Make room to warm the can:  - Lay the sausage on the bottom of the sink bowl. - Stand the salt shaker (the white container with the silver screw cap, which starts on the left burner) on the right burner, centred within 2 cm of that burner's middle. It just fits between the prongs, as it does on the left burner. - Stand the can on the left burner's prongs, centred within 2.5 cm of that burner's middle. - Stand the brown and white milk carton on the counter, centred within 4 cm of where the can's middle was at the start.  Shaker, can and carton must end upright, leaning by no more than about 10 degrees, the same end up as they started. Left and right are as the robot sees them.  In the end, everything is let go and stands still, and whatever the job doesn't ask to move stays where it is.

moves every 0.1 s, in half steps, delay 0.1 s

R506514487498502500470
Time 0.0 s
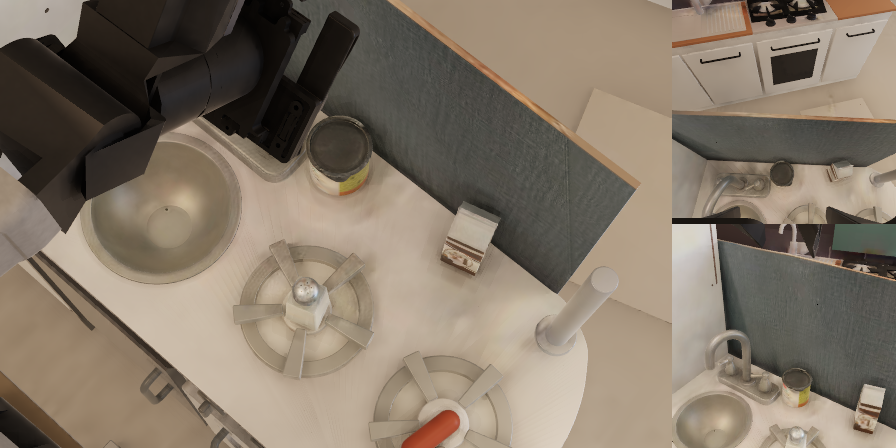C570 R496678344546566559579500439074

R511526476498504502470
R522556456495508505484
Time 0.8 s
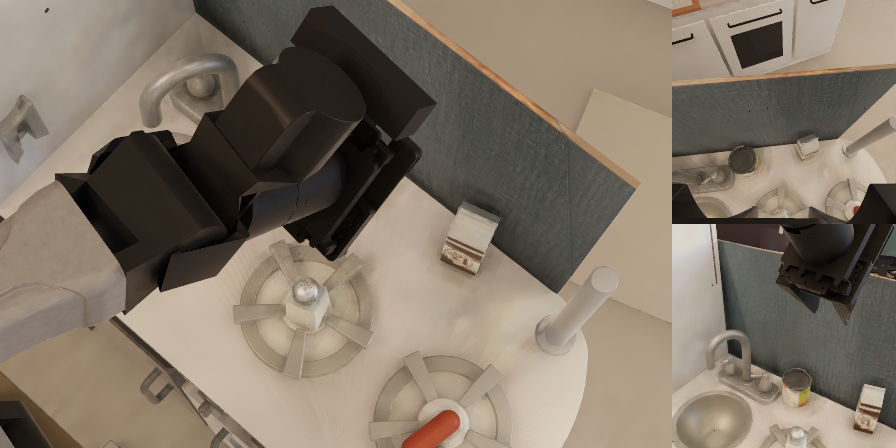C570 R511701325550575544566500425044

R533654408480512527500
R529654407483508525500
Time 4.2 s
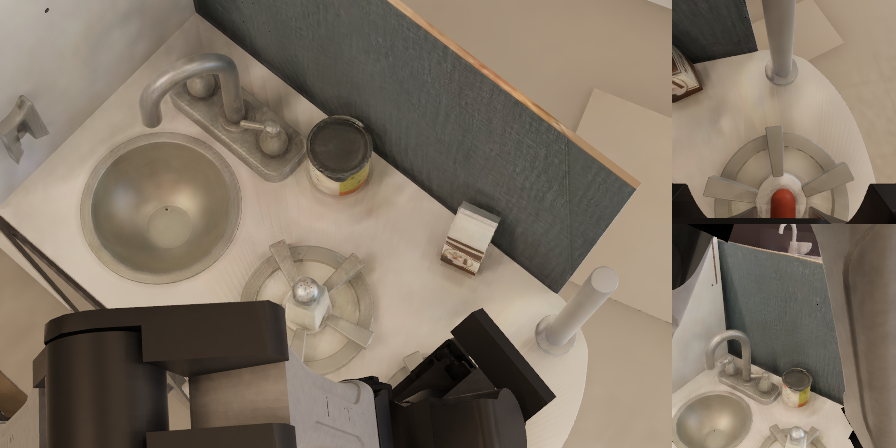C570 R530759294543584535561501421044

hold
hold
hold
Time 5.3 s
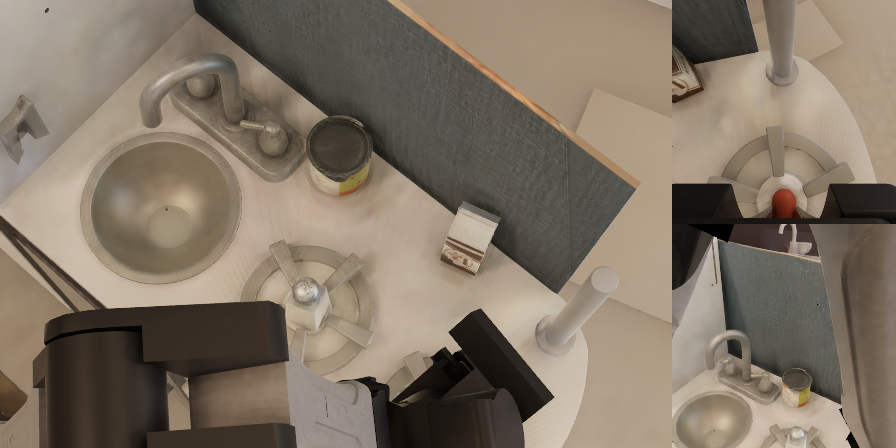C570 R530760294543583535561501421018

R502500498498502500495
R502500498498502500495
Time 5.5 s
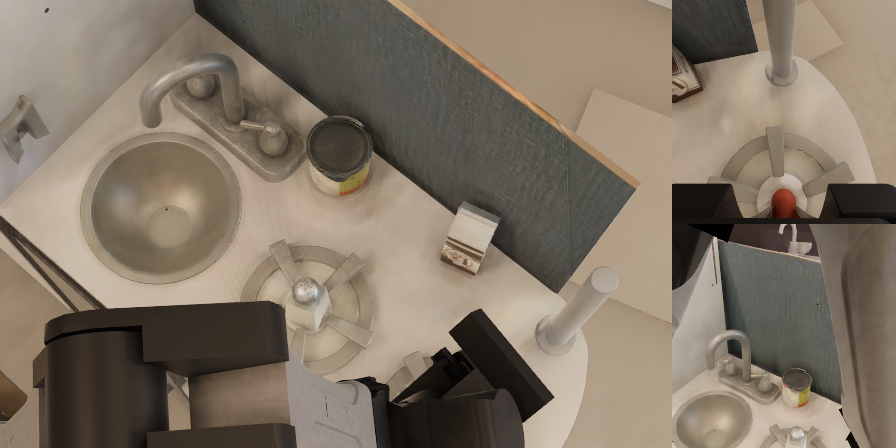C570 R530760294543583535561501421018

R514484498499502494505
R526468500501502490500
R524456500501502490500
R522442501501500490500
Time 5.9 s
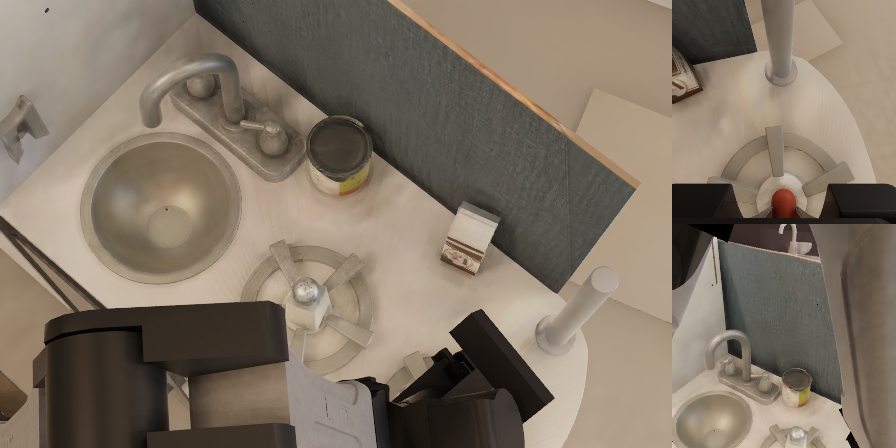C570 R530759294543583534560502420018

R487432506501498492500
R453428511503494492500
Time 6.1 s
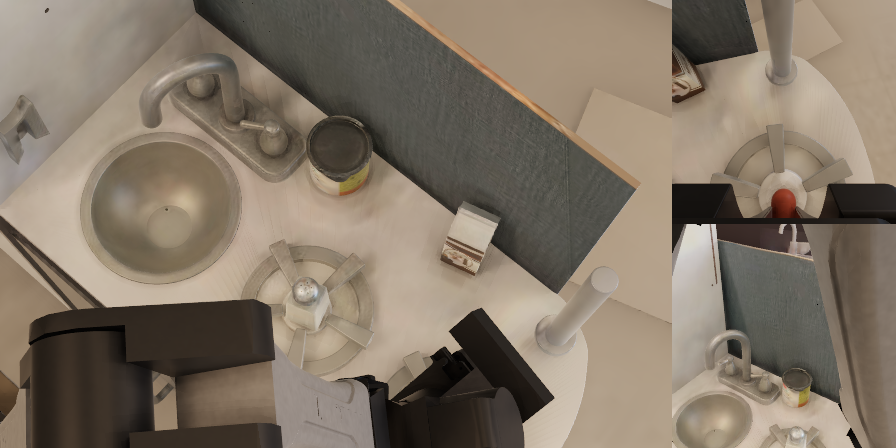C570 R529756293544583534560501420018

R405434528505490493500
R373446547507486495500
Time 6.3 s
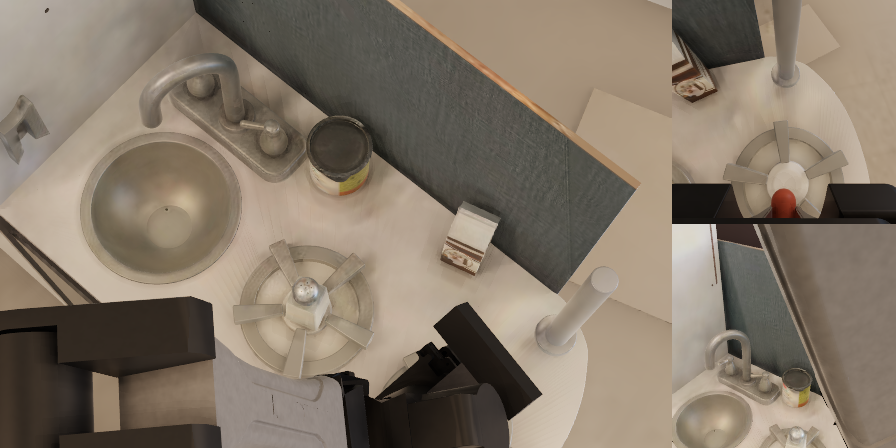C570 R522750294545582535561501421018

R363460571509482495500
R364468580513482492500
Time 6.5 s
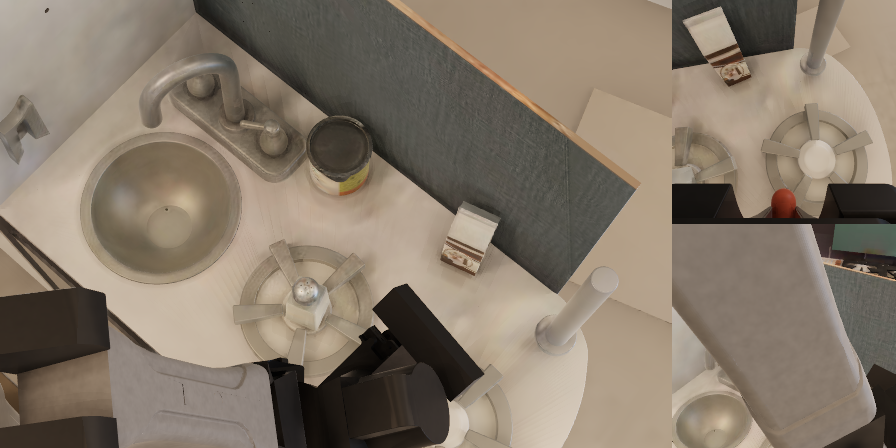C570 R509747299543581539566501425018

R370482592513484492500
R375490597515486494500
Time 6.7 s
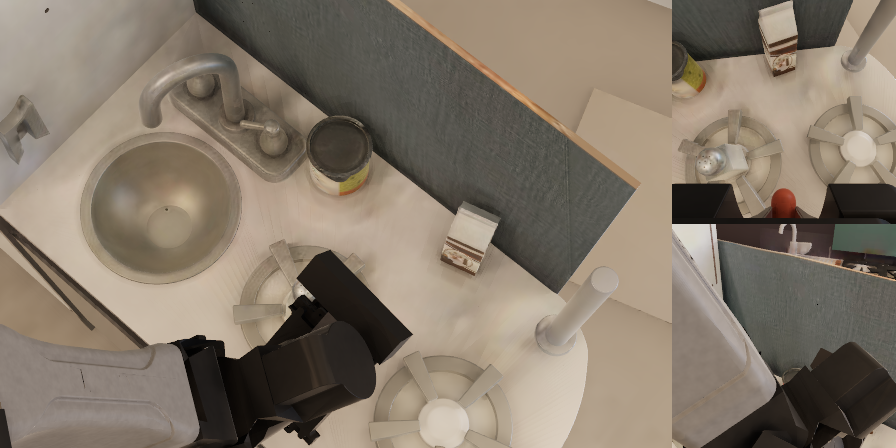C570 R497746307541579545572502430018

R380508602514488498500
R381522600510494503500
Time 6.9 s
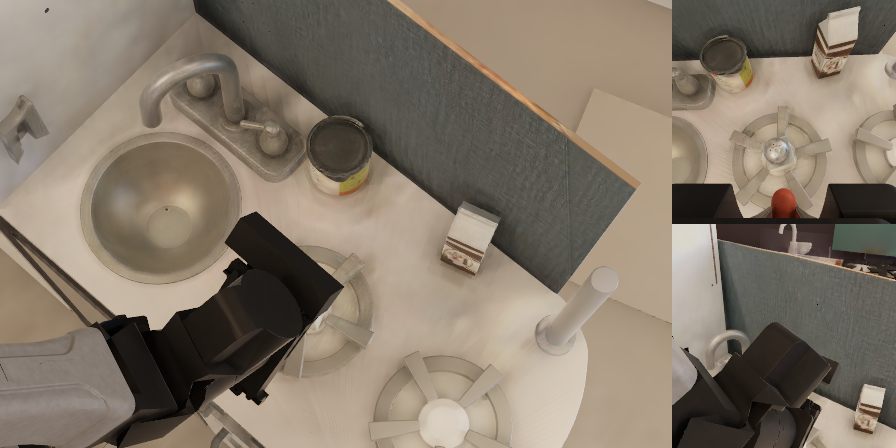C570 R486746317538576552578503438018

R400526620512498502500
R417524635516502500500
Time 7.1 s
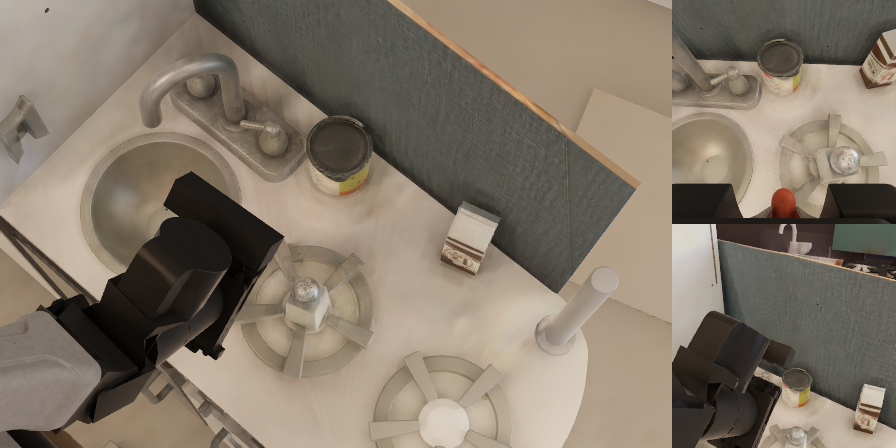C570 R476748328534574558583505445018

R433540635514506500500
R445548637514508498500
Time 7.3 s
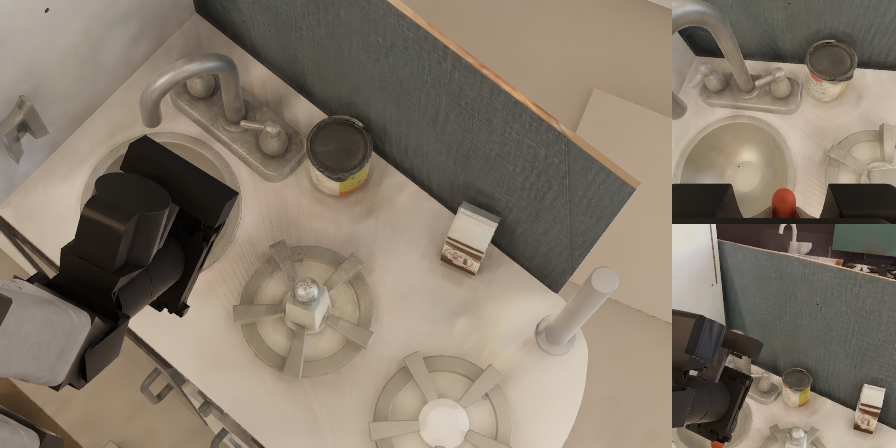C570 R468752338532573561585506448018

R466560616512508498500
R479572590508508497500
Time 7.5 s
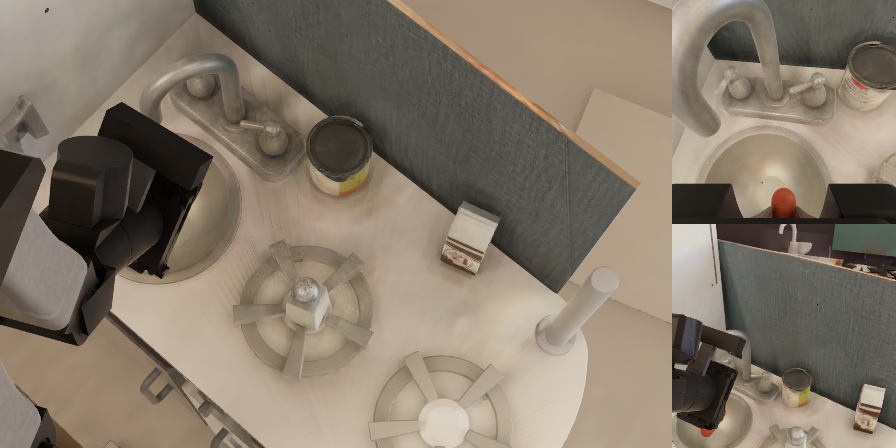C570 R463758348532570564586508449018

R494574543502508498500
R499570518500504498500
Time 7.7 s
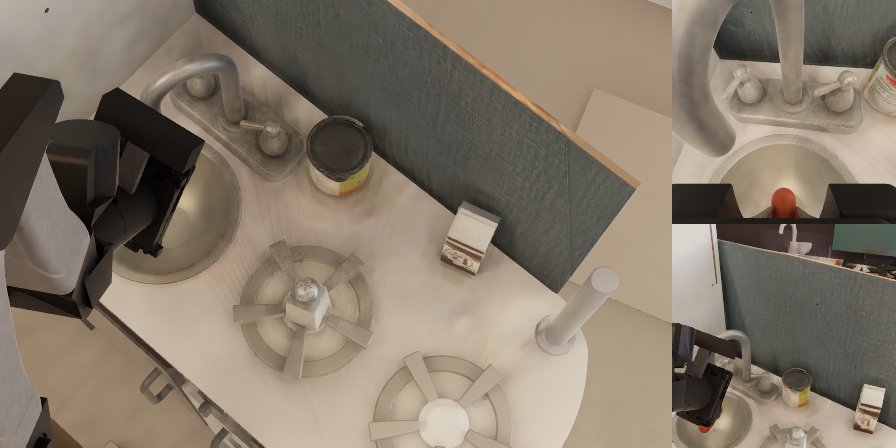C570 R462766352533570563585507447018

R501550506
R499536508
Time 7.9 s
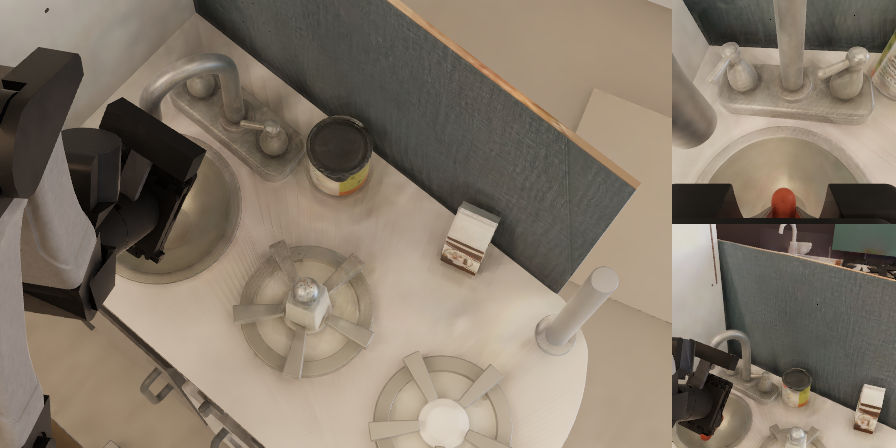C570 R462771350534571561584506446018

R500514516
R499502522
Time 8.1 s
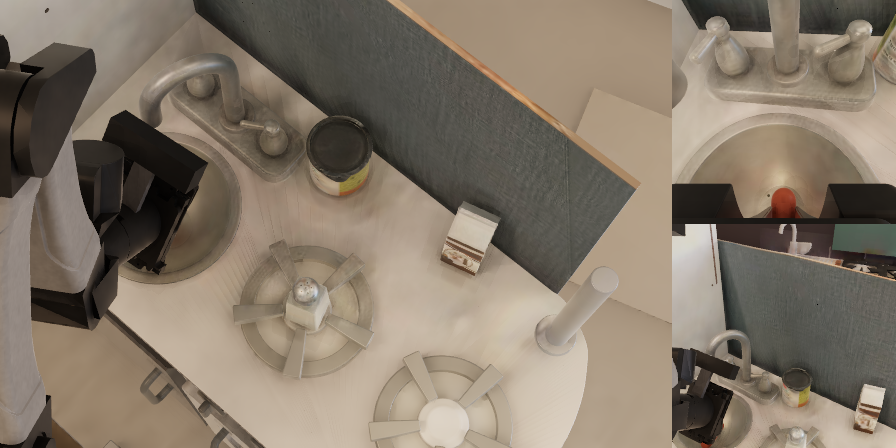C570 R462774349534572561584506446018

R500494524
R500494524
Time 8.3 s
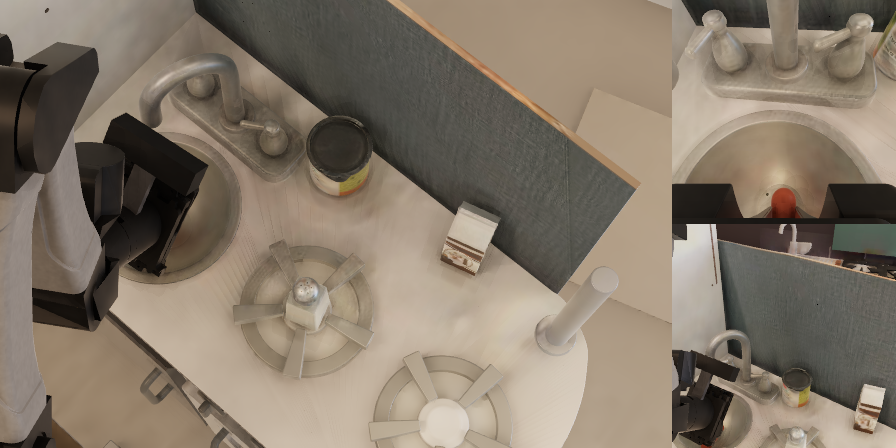C570 R462774349535572561584506445018

R500494524
R500494524
R499496518
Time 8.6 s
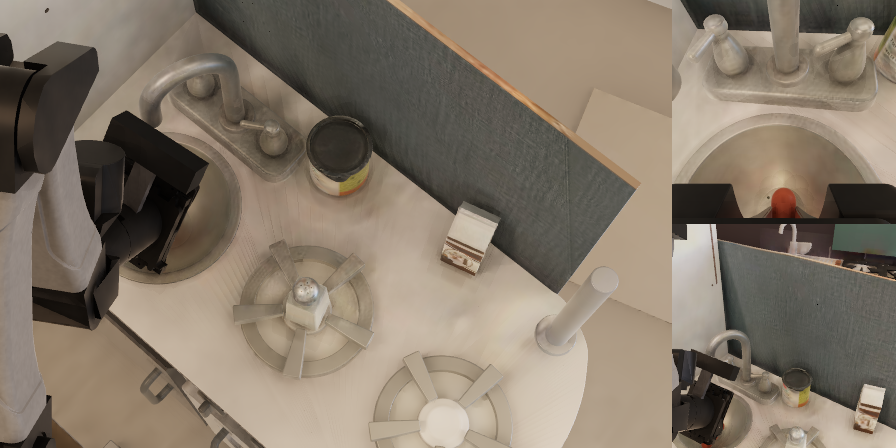C570 R463773351535571562584506446018

R497498510
R499500504
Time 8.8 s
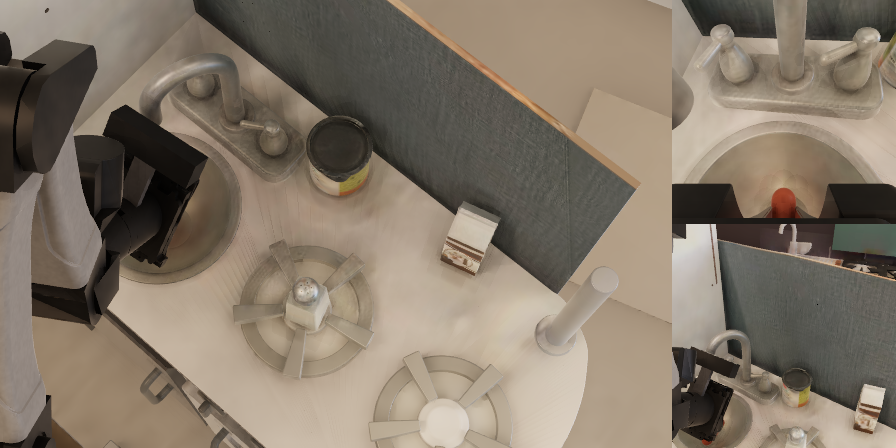C570 R463773352535570563584507446018

hold
hold
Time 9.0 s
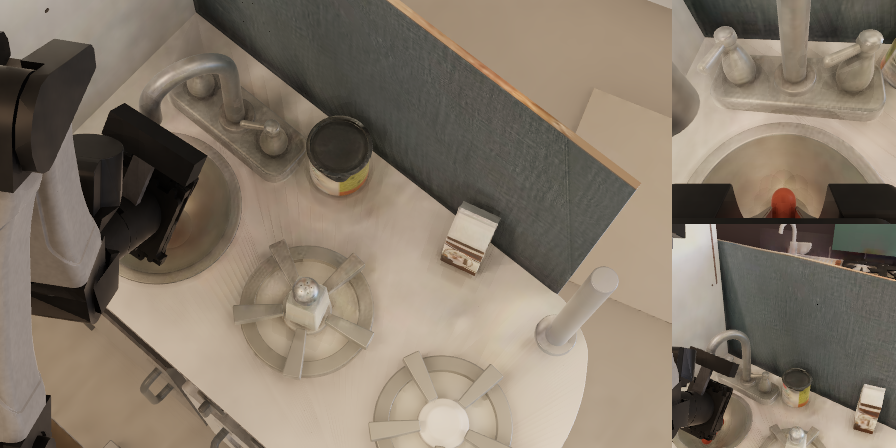C570 R462773352534570563584507446018

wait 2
R500512500
R500522498
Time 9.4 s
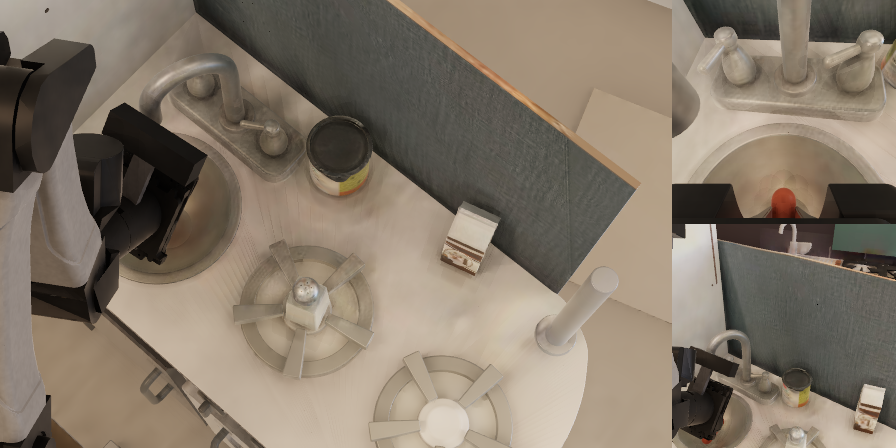C570 R462773353535570563584507446018

R500518498498500500520
R499506496498500500520
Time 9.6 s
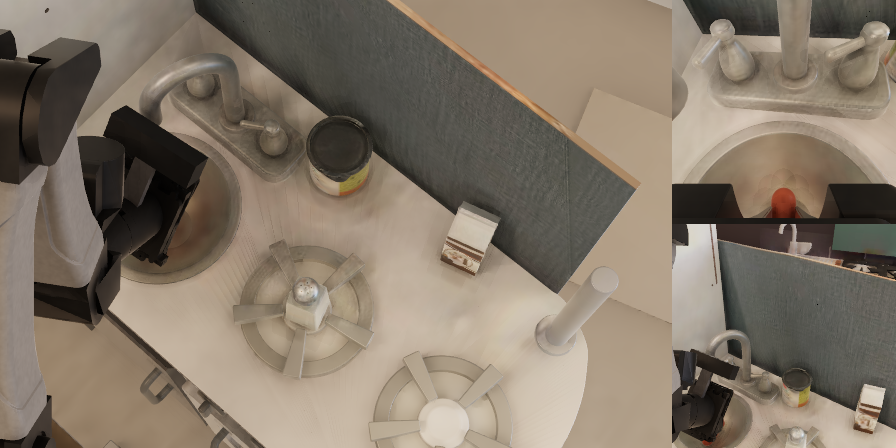C570 R462776352534570562584507446025

R501486508502500500513
R502478514
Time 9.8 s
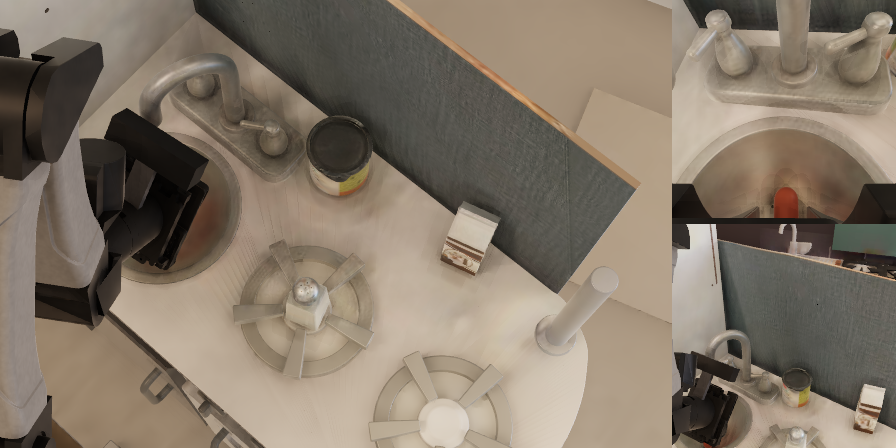C570 R462776352534571562584506446038

R500464512498500500500
R497448510494500501500
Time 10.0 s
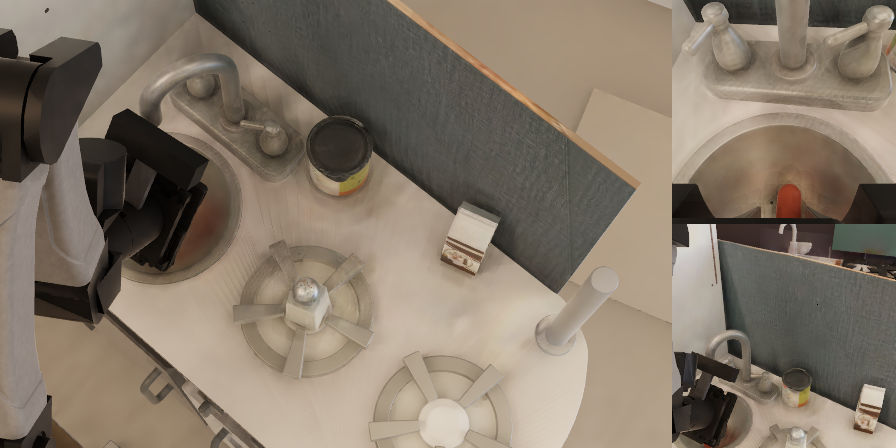C570 R462776350534574559584504446038

R504424487502502502500
R513408464510504501500
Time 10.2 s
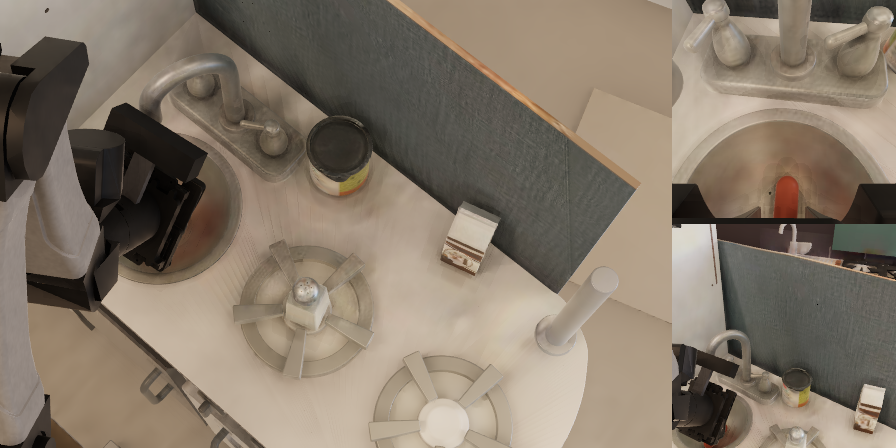C570 R462771351534575557584503446038

R537384452501500504518
R560368455487496508518
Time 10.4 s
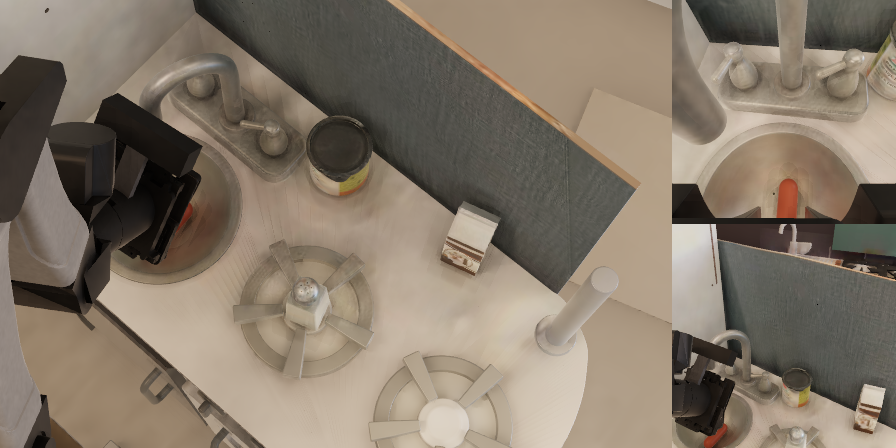C570 R463764344534577554583503444047

R580350468485488510508
R590348477484478512500
